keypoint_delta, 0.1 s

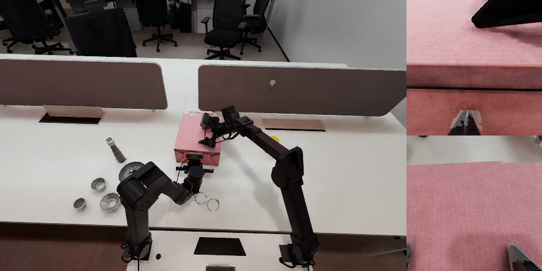R 7 683 572, -79 59 19, 21 -2 98, 87. L -24 755 476, 5 29 95, 100 3 -6, 0. Camera 817, 1 77 64, 100 -2 0

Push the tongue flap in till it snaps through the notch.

R501510498502504493505508502 L501500513504495501504496501
